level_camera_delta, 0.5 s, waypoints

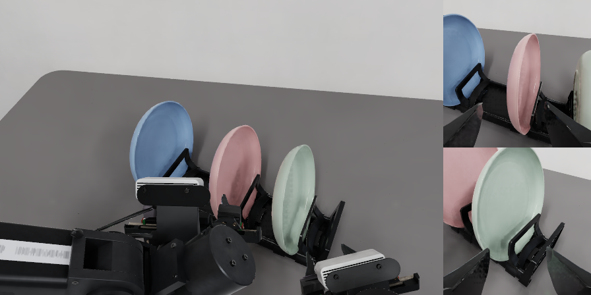R 155 482 252, -12 38 92, 98 -12 18, 51. L -27 424 309, 15 38 91, 99 -10 -12, 54. Camera 632, 0 71 70, 100 0 0

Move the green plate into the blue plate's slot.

L501497500500500499501
